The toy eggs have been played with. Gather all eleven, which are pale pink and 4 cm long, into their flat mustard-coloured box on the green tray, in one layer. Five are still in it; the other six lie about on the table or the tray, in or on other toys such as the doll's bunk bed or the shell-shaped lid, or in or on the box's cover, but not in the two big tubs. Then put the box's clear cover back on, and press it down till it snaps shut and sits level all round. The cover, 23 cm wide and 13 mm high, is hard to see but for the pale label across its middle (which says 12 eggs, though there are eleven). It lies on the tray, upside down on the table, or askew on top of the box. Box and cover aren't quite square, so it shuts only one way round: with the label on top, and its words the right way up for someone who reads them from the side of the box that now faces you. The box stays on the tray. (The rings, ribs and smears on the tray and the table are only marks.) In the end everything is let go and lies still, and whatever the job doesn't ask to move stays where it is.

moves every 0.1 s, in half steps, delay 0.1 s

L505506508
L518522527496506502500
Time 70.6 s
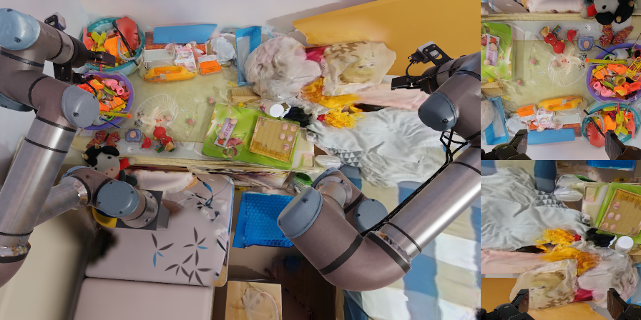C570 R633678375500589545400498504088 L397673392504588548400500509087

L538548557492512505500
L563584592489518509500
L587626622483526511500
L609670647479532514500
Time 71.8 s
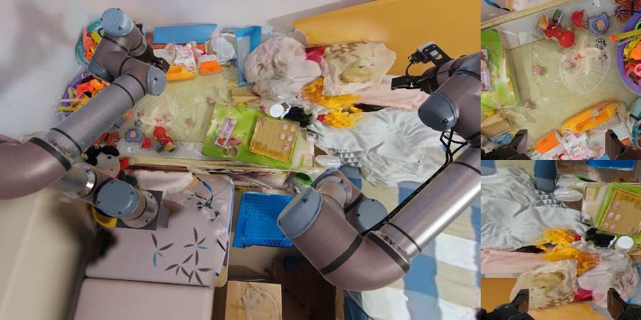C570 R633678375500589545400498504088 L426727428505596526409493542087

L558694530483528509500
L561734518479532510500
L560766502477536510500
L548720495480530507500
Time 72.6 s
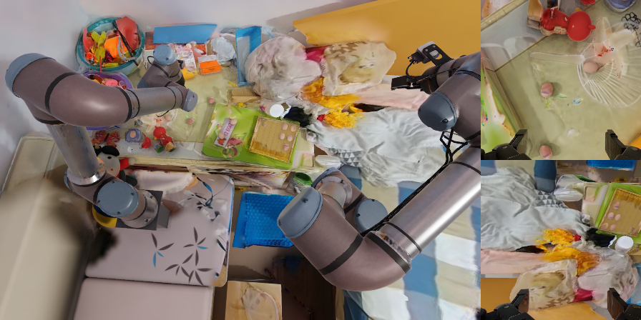C570 R633678375500589545400498504088 L439783429502600509424496565087

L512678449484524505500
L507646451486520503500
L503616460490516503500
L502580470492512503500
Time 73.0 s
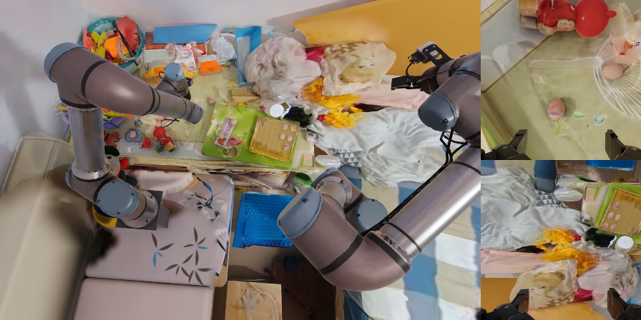C570 R633678375500589545400498504088 L441804423500600502431499572087

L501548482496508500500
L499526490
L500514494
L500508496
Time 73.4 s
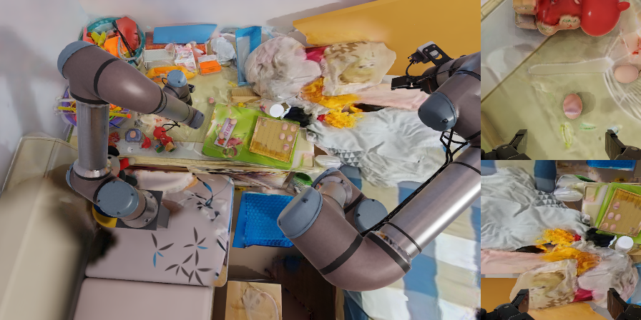C570 R633678375500589545400498504088 L441810421500600501433500575087

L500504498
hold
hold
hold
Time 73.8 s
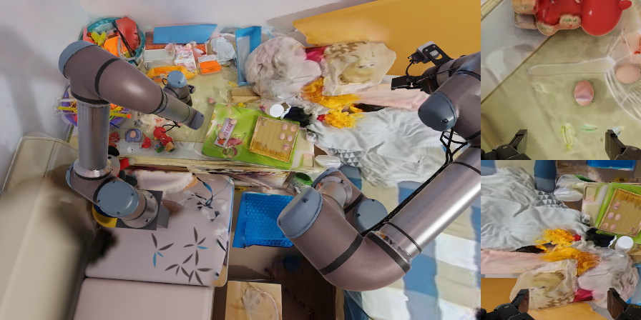C570 R633678375500589545400498504088 L441810421500600500434500575087

hold
L482506499500506500500
L445520492500524502500
L407534487500540502500
L399538483500544502500
L419530486500534500500
L445520490500522500500
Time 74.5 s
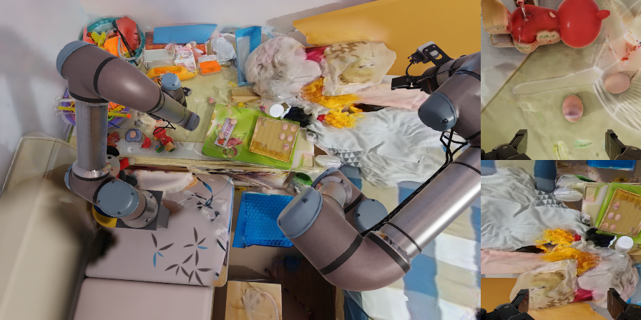C570 R633678375500589545400498504088 L432813420500600500444500583087

L470510494500512500500
L486504497500506500500
L494502498
hold
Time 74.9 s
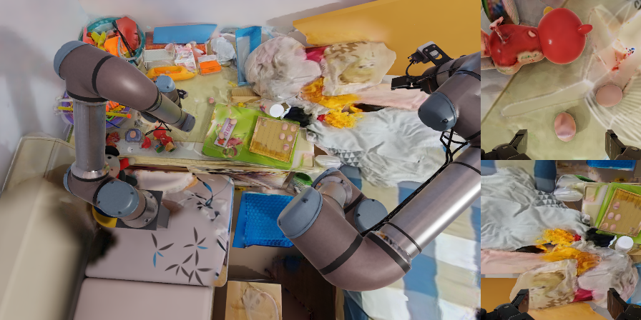C570 R633678375500589545400498504088 L427815419500600500450500587087

hold
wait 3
L500516502
L500546502
L500562500
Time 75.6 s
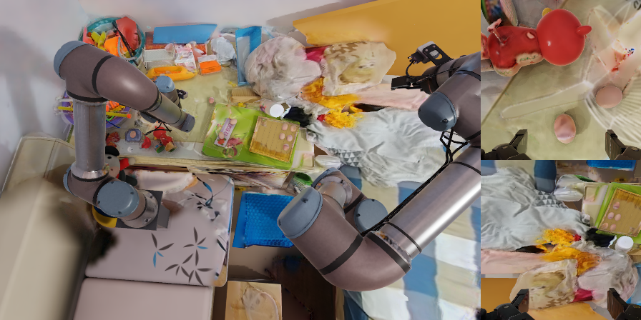C570 R633678375500589545400498504088 L427817418500600500451500587087

L502554502
L502540502
L502522502
L502510502
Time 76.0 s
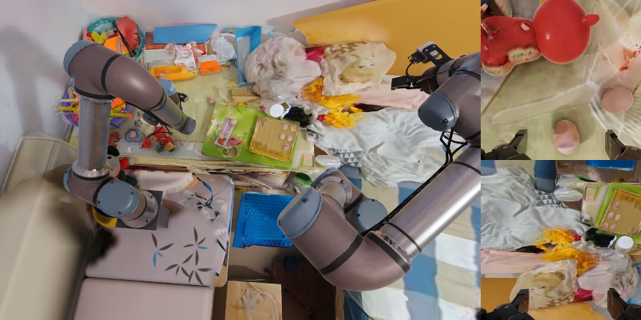C570 R633678375500589545400498504088 L427823418500600500450500587087

L502504502
hold
hold
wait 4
L500500500500500500460
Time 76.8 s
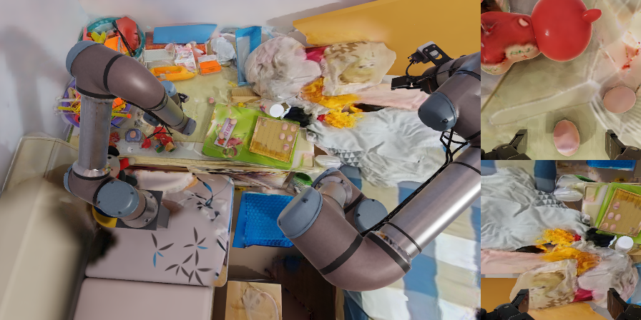C570 R633678375500589545400498504088 L427823419500600500450500587087

L500500500500500500460
L500500500500500500460
L500498500
L498498500500500500460
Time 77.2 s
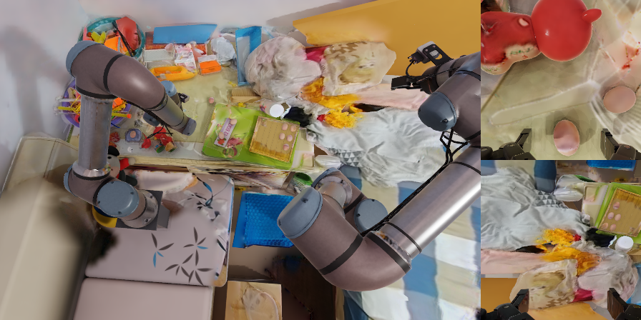C570 R633678375500589545400498504088 L427823419500600500450500587063

L498498500500500500460
L500498500500500500460
L500498500500500500460
L500498500500500500460
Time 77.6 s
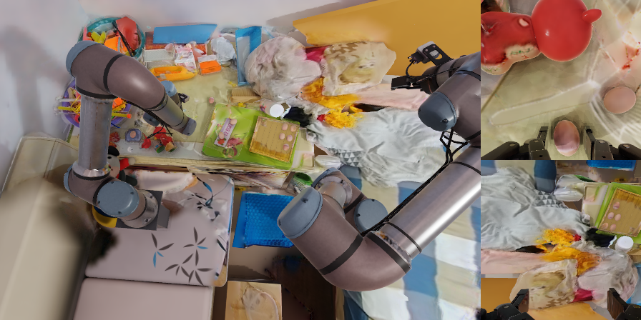C570 R633678375500589545400498504088 L427823419500600500450500587037

L500498500500500500468
L500500500500500500471
L500500500500500500471
L500500500500500500471
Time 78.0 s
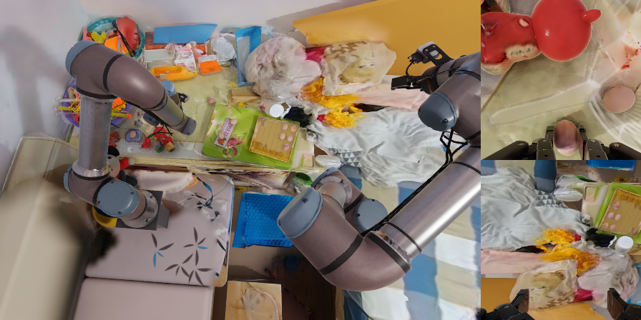C570 R633678375500589545400498504088 L427823419500600500450500587029

L512472501
L542410499
L568348491
L573334485
L557366486
L537412487
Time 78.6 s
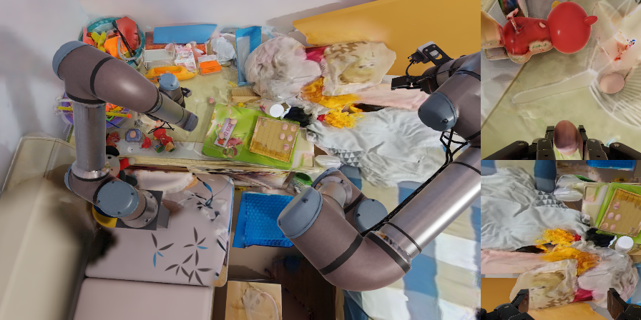C570 R633678375500589545400498504088 L435806418500600500450500587029

L519452491
L510476493
L506490496
L502496498
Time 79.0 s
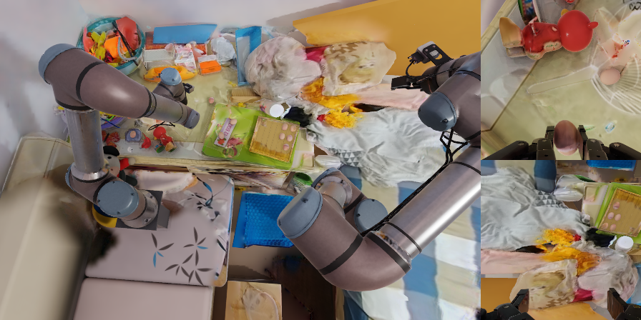C570 R633678375500589545400498504088 L437800417500600500450500587029

hold
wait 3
L525502506500508500490
L590504524500530500490
L689508539500562500490
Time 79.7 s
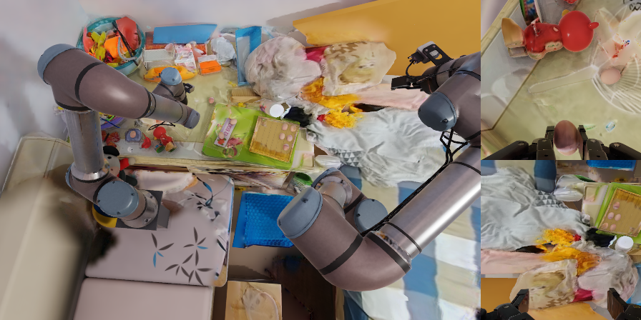C570 R633678375500589545400498504088 L439800417500600500452500588029

L804512540500596500490
L769510531500584500490
L708508517500564500490
L764510493500580500490
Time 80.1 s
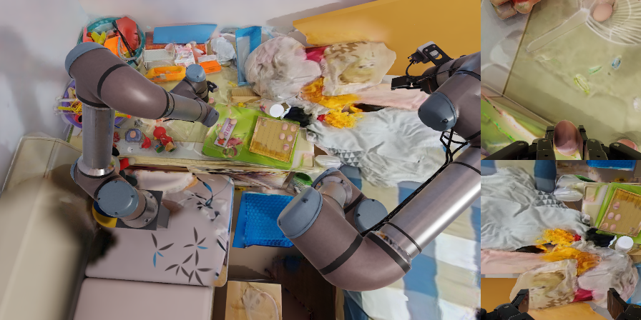C570 R633678375500589545400498504088 L469801422500600500483500599029

L704508489500562500490
L800510457500592500490
L738508459500572500490
L807512418500594500490
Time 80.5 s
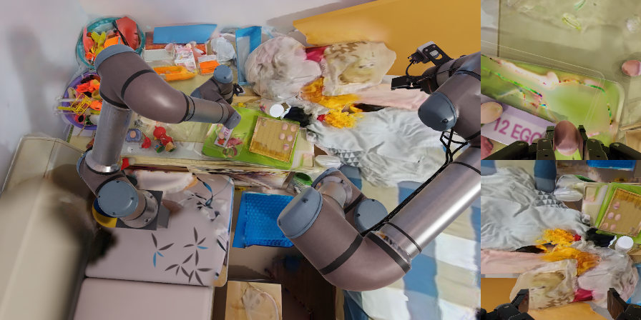C570 R633678375500589545400498504088 L498802420500600500514500599029

L736510429500572500490
L775510394500586502490
L704508413500564502490
L713508395500568502490
